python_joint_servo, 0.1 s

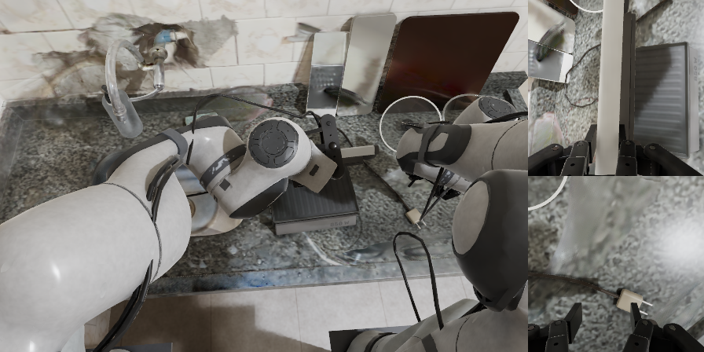R joints 32 4 -55 -149 6 150 15, 399 -488 104, -1 -1 -100, -71 -71 1, 55. L joints 79 -9 -127 -131 7 163 31, 441 -154 242, 41 -23 -88, -91 -9 -40, 26. Camera 40 -44 973, 44 -3 -90, -7 -100 0
right.servo_j([0.560, 0.068, -0.967, -2.596, 0.111, 2.625, 0.263])
right.gripper.move(0.055)
left.servo_j([1.385, -0.155, -2.209, -2.294, 0.131, 2.843, 0.539])
left.gripper.move(0.026)

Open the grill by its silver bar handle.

right.servo_j([0.524, 0.060, -0.930, -2.606, 0.105, 2.630, -0.120])
left.servo_j([1.597, -0.236, -2.354, -2.107, -0.196, 2.649, 0.876])
